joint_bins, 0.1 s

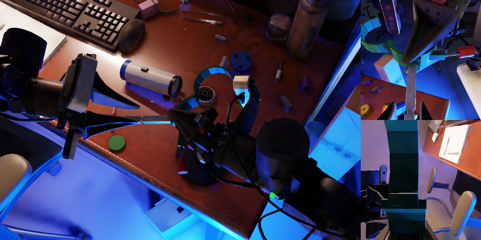R joints 47 74 73 -9 -5 72, 289 22 358, 60 78 -18, 10 -30 -95, 28. L joints -7 98 111 -87 76 83, 295 95 362, -6 -97 -25, -99 10 -14, 22. Camera 2 -4 879, 48 4 -88, 2 -100 -3

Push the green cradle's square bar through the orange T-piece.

124 126 132 113 131 126 0 130 123 120 135 125 122 69
